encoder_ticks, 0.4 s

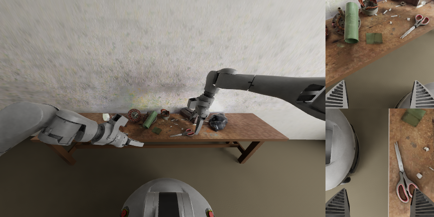R joints 42 -55 -93 -104 16 -45 78, 517 -185 185, 0 17 -99, 100 3 0, 119. L joints 68 69 -28 -143 -120 72 41, 398 201 184, 50 -30 -81, -52 -86 0, 119. Base. Camera 42 26 638, 84 1 -54, 1 -100 0
2530,1418,991,869,2236,1537,2934,119,2820,2833,1724,421,687,2867,2513,119,0,0,2048

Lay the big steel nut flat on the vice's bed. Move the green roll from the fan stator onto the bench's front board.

2530,1418,991,869,2235,1537,2934,119,2820,2833,1724,421,687,2867,2513,120,20,-1,2048
